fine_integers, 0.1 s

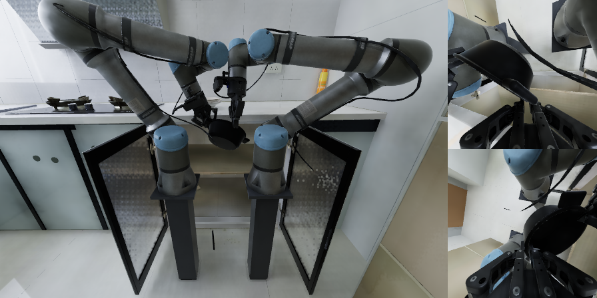R 80 -55 -11, -33 6 -94, 92 25 -31, 12. L 182 47 -56, 9 -38 -92, 8 92 -38, 14. Camera -559 -12 146, 93 0 -38, 0 -100 -1
7964,-5541,-1150,-17386,-22281,2313,1228,18168,4716,-5586,1012,29817,-5882,1385

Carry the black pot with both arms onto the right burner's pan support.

7344,-3587,2004,-17348,-22114,1961,47,17573,6491,-2203,1305,29888,-5580,0
